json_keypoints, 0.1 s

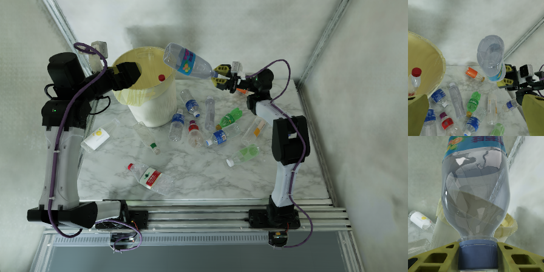R 466 -65 345, 16 97 15, 90 -21 38, 29. L 347 202 490, 79 -58 -21, -41 -75 51, 79. Camera -168 -10 963, 51 -2 -86, -1 -100 1
{"right": {"points": [446.1, -182.3, 326.7, 443.8, -60.2, 335.7, 487.8, -70.5, 354.4]}, "left": {"points": [251.7, 271.2, 515.1, 326.1, 164.8, 515.1, 367.0, 239.5, 464.6]}}

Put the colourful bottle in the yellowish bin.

{"right": {"points": [436.5, -153.3, 326.8, 445.8, -37.3, 357.7, 463.7, -42.4, 364.9]}, "left": {"points": [251.7, 263.2, 518.6, 323.9, 155.3, 524.1, 367.0, 227.7, 470.1]}}
